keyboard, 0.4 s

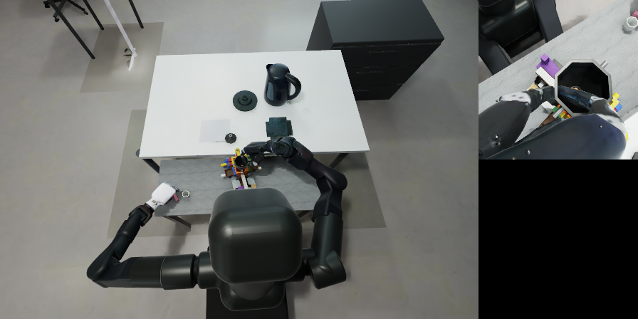R 19 926 378, -29 84 -46, -85 -1 52, 1, tips 0 105 163, -1 133 177, -10 98 117, -31 99 119, -48 100 120. L -357 1118 290, 0 96 27, 68 -20 70, 41, tips -7 106 159, -6 171 168, 8 110 110, 33 113 109, 41 114 111. Camera 1092, -1 92 40, 100 2 0

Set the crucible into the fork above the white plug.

R> x1 L> a4 f10 w1 i1 e3 j6 x3
